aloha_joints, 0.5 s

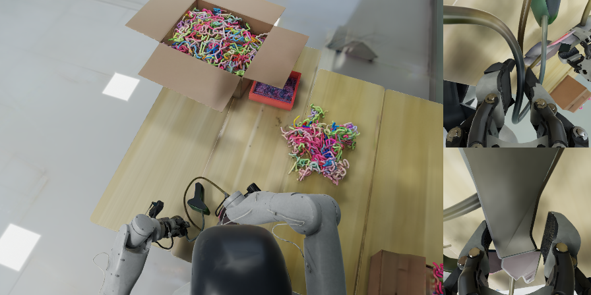R joints -155 93 121 -89 149 24 -28, 412 -58 73, 21 -5 -98, -74 -67 -12, 60. L joints 90 -65 -86 -119 21 50 -72, 336 156 132, 26 -56 -78, 49 -62 61, 10. Camera 72 23 1318, 46 0 -89, 2 -100 1
[1.579, -1.142, -1.509, -2.072, 0.372, 0.868, -1.263, 0.09, -2.708, 1.622, 2.118, -1.560, 2.597, 0.422, -0.484, 0.50]

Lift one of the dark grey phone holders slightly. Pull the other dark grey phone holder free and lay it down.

[1.627, -1.114, -1.494, -2.128, 0.418, 0.716, -1.170, 0.00, -2.792, 1.743, 2.117, -1.322, 2.714, 0.641, -0.545, 0.16]
